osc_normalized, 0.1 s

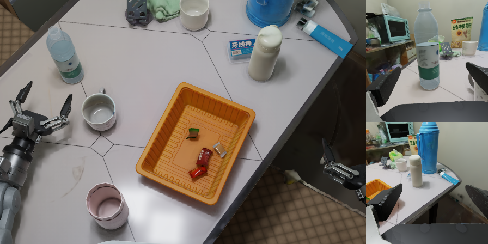R 423 -330 228, 93 26 -26, 27 -96 0, 100. L 540 330 98, 97 -25 0, -25 -97 0, 100. Camera 46 -29 1132, 38 3 -92, 9 -100 0

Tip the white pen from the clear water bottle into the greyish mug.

[0.000, 0.000, 0.000, 0.000, 0.000, 0.000, -1.00, 0.015, 0.004, 0.007, 0.000, 0.000, 0.000, -1.00]
